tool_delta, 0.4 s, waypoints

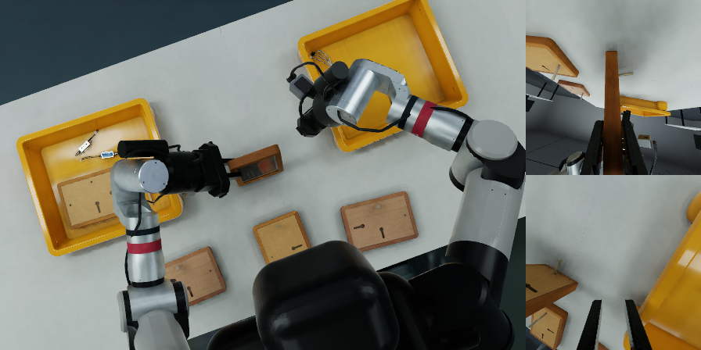R 107 1205 187, -26 96 -9, 72 25 64, 25. L -74 1163 70, 72 69 10, -33 21 92, 21. Camera 1294, -1 100 5, 100 1 0

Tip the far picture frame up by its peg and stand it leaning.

R502500499500501500501 L501517497512500486539
